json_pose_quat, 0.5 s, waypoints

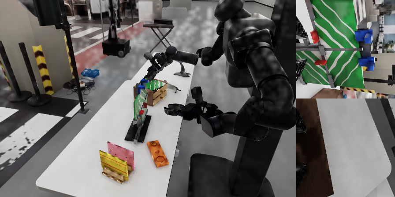R 539 -360 138, 45 -29 -84, -52 -85 0, 50. L 309 148 228, 86 -44 -25, -46 -89 0, 31. Camera 221 1039 797, 19 -85 -50, -98 -21 0
{"right": {"position": [0.539, -0.360, 0.138], "rotation": [0.079, 0.924, -0.261, 0.268], "gripper": 0.050}, "left": {"position": [0.309, 0.148, 0.228], "rotation": [0.142, 0.770, -0.186, 0.594], "gripper": 0.031}}

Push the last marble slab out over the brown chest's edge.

{"right": {"position": [0.501, -0.352, 0.139], "rotation": [0.107, 0.890, -0.363, 0.255]}, "left": {"position": [0.309, 0.147, 0.228], "gripper": 0.032}}
